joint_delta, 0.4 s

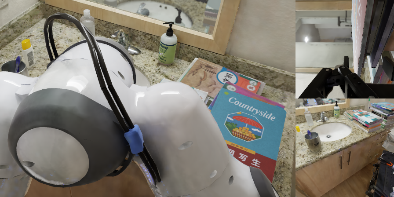R joints -72 21 -33 -133 87 75 117, 480 162 179, 7 100 1, -1 1 -100, 60. Camera 210 -266 813, 13 72 -68, 99 -10 8

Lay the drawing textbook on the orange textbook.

R497496508517512510515501
